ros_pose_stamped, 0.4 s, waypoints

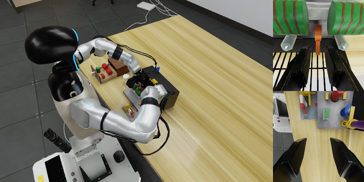R 267 -114 122, -2 27 -96, 100 3 -1, 43. L 351 78 59, 31 1 -95, -5 100 0, 21. Camera -16 -480 790, 33 56 -76, 86 -51 0
right_pose: {position: {x: 0.2672, y: -0.1140, z: 0.1221}, orientation: {x: -0.689, y: -0.712, z: -0.089, w: 0.102}}
right_gripper: {position: 0.0431}
left_pose: {position: {x: 0.3515, y: 0.0775, z: 0.0592}, orientation: {x: -0.023, y: 0.987, z: 0.003, w: 0.159}}
left_gripper: {position: 0.0210}

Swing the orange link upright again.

right_pose: {position: {x: 0.2674, y: -0.1142, z: 0.1222}, orientation: {x: -0.689, y: -0.712, z: -0.089, w: 0.102}}
right_gripper: {position: 0.0433}
left_pose: {position: {x: 0.3559, y: 0.0782, z: 0.0552}, orientation: {x: -0.022, y: 0.986, z: 0.003, w: 0.163}}
left_gripper: {position: 0.0122}
